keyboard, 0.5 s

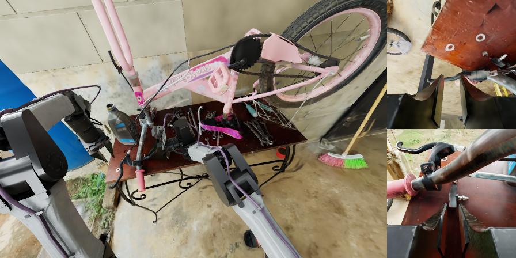R -234 541 371, -97 6 -24, -25 -1 97, 18. L -373 469 326, -1 100 0, 72 0 70, 24. Camera 558, -5 72 70, 100 7 0

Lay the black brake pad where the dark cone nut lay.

R> x10
